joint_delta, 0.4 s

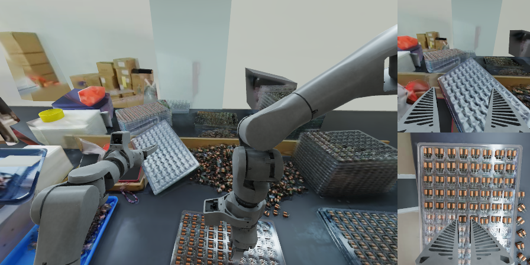R joints 41 -30 -125 -135 116 -56 -25, 120 -84 55, 0 0 -100, 100 -9 0, 25. L joints 83 2 -7 -146 -3 63 -5, 447 268 203, 94 0 -34, 0 -100 0, 119. Base. Camera -119 25 600, 87 0 -50, 0 -100 1

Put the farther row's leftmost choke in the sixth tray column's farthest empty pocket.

R507416506488212430753505 B500500500
